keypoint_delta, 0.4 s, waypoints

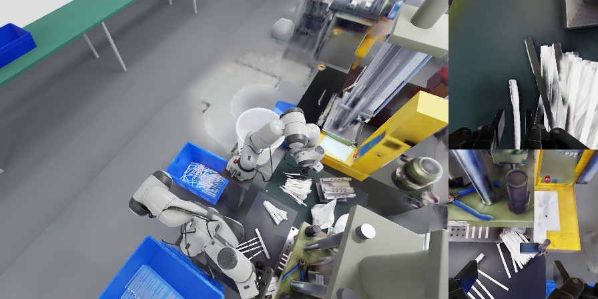R 154 1095 -49, 41 88 -25, -50 -1 -87, 88. L 605 1502 661, 0 100 0, -8 0 -100, 28. Camera 1555, 0 87 50, 100 0 0

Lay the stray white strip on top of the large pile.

L501546500500501501500501501
